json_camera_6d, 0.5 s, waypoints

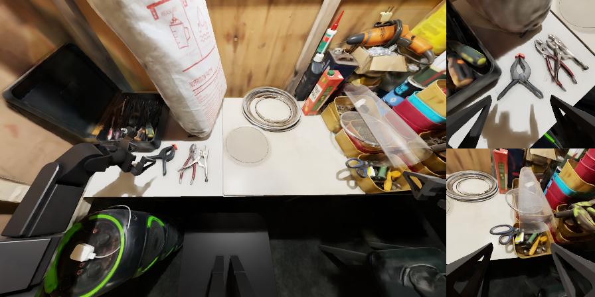R 572 73 365, 17 -43 89, 98 -3 -20, 99. L -306 28 517, 34 2 94, 81 51 -30, 99. Base. Camera 576, 0 -50 -87
{"right": {"position": [0.572, 0.073, 0.365], "rotation": [-0.113, -0.904, -0.411, 0.980, -0.032, -0.199], "gripper": 0.099}, "left": {"position": [-0.306, 0.028, 0.517], "rotation": [0.486, -0.859, -0.157, 0.805, 0.511, -0.301], "gripper": 0.099}, "base": [0.000, 0.000, 0.000]}

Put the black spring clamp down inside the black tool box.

{"right": {"position": [0.572, 0.073, 0.365], "rotation": [-0.112, -0.904, -0.412, 0.979, -0.030, -0.200], "gripper": 0.099}, "left": {"position": [-0.308, 0.027, 0.542], "rotation": [0.467, -0.875, -0.129, 0.854, 0.484, -0.190], "gripper": 0.091}, "base": [0.000, 0.000, 0.000]}
